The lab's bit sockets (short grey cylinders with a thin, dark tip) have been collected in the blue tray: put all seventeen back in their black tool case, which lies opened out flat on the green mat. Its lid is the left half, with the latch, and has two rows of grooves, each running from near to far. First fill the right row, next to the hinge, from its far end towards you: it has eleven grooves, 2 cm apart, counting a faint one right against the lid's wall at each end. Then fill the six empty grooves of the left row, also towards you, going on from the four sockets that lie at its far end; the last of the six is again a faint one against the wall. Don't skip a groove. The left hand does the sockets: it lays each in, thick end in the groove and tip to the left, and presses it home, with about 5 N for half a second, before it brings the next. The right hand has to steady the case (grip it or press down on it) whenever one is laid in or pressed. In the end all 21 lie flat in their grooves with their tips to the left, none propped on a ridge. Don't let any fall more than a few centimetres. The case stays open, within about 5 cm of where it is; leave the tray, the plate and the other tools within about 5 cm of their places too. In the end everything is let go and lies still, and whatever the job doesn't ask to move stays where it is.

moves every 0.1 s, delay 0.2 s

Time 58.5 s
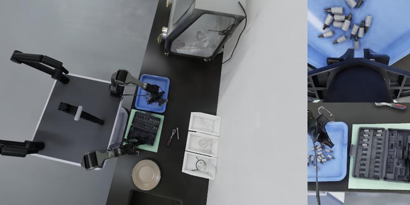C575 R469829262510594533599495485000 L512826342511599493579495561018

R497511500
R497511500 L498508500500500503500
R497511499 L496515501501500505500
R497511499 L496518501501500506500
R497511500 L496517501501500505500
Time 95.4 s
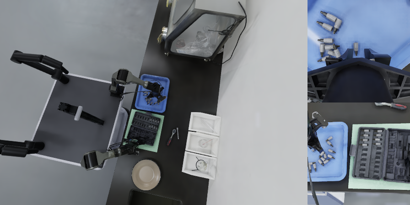C575 R469829262510594533599495484000 L508826356499599510583495555021

R497511500 L494518500501500506500
R497511499 L496512500501500504500
R497511499 L498508500
R497511499 L499506500
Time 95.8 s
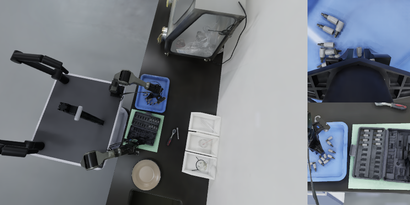C575 R469829262510594533599495484000 L506832356493599512583500555021

R497511499 L499506500500500502500
R497511499 L499506500500500502487
R497511499 L499505500500500502487
R497511500 L500505501500499501494
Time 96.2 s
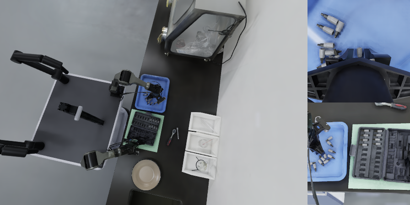C575 R469829262510594533599495484000 L505832356492599512584500555017

R497511499 L500505501
R497511499 L500505501
R497511499 L500505501
R497511499 L500505501
R497511500 L500505501
R497511499 L500505501
R497511499 L500505501
R497511499 L500495501
R497511499 L500485501
R497511500 L499477498499497498500
R497511499 L499470496498495494500
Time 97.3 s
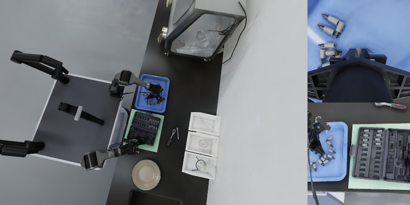C575 R469829262510594533599495484000 L505832356491599512584501555011

R497511499 L499464486497485489500
R497511499 L497461476496477486500
R497511499 L492472463494466489500
R497511500 L490484454493458492500
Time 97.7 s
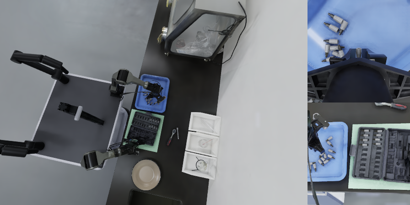C575 R469829262510594533599495484000 L505824354497599511579496561011

R497511500 L489492447491450495500
R497511499 L489493443490446496500
R497511499 L490493441489443496500
R497511499 L492493440489442497500
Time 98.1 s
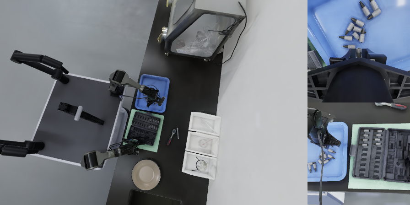C575 R469829262510594533599495484000 L501821337501600506537494593011

R497511499 L493493439489442498500
R497511500 L493494439488442500500
R497511499 L493493439488441501500
R497511499 L494491438487441502500
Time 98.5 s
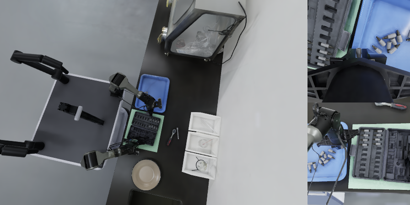C575 R469829262510594533599495484000 L497820319501600500475500597011

R497511499 L495495439488442503500
R497511499 L495499441488444505500
R497511499 L496504450491452506500
R497511499 L497505457492460506500
